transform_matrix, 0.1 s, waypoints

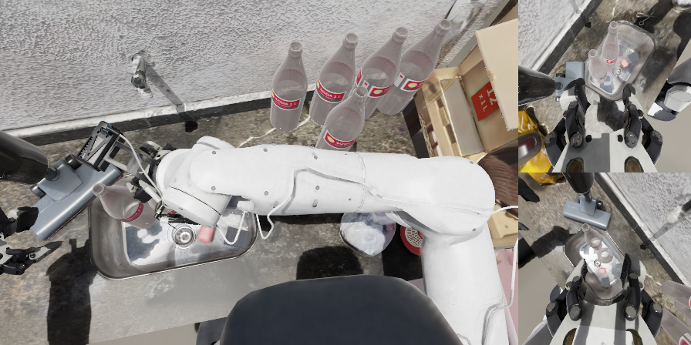R 409 224 433, 36 58 -73, 85 -53 0, 63. L 323 417 392, 47 -60 -64, -79 -62 0, 63. Camera 190 30 1053, 30 -3 -95, -10 -99 0
right matrix: 0.386 0.848 0.363 0.409 0.618 -0.530 0.581 0.224 0.685 -0.001 -0.729 0.433; gripper: 0.063
left matrix: 0.398 -0.787 0.472 0.323 -0.507 -0.617 -0.602 0.417 0.765 0.001 -0.644 0.392; gripper: 0.063

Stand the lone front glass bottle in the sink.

right matrix: 0.387 0.849 0.360 0.422 0.623 -0.529 0.576 0.203 0.680 0.001 -0.734 0.436
left matrix: 0.394 -0.785 0.477 0.323 -0.506 -0.619 -0.601 0.417 0.768 -0.004 -0.641 0.392; gripper: 0.064
